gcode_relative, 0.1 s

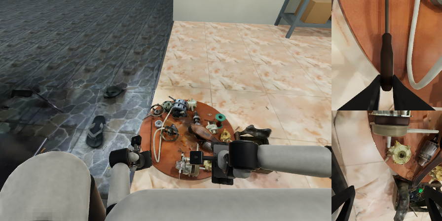R 334 -130 166, 29 -3 -96, 95 -11 29, 89. L 423 139 19, 40 -38 -83, 4 -90 43, 15. Base. Camera 65 58 744, 69 0 -73, 0 -100 -1

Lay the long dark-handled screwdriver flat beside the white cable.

T1 G91 G1 X0.0 Y0.0 Z0.0 A0.0 B0.0 C0.0 S89.8
T2 G91 G1 X0.1 Y0.0 Z-0.8 A0.0 B0.0 C0.0 S0.0
